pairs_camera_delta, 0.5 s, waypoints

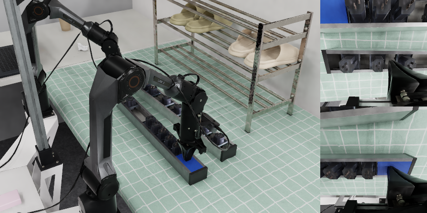R 84 152 1094, -3 85 53, 52 46 -72, 0. L -135 -43 1388, 17 81 56, 52 41 -75, 0. Camera 777, 0 -84 -54

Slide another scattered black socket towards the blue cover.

R: position x=-16 y=+25 z=+2 rotation rx=-2.8 ry=-2.5 rz=+2.9 | L: position x=+36 y=+41 z=-37 rotation rx=+0.2 ry=+0.0 rz=-0.5
